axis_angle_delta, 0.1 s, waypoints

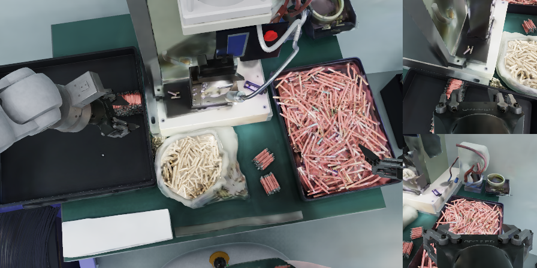R 303 -332 169, 78 24 -57, 29 -96 0, 102. L 444 161 112, 19 -44 -88, -96 -26 -8, 54. Camera 100 65 1012, 29 -5 -95, -16 -99 0

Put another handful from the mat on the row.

left position: -1.2 -2.4 0.1; rotation: -0.19 -0.26 -0.95 1.9; gripper: 5.1
